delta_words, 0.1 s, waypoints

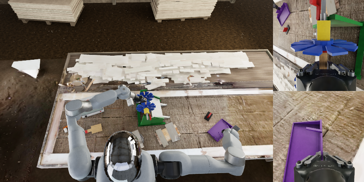R 821 1366 435, 40 87 29, 61 -1 -80, 6. L 96 1193 661, 62 77 16, -76 64 -12, 22. Camera 1412, 1 84 55, 100 -2 0

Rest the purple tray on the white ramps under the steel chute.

R right 1 down 1 away 1 tipaway 0 close 6 L down 5 tipaway 2 close 22
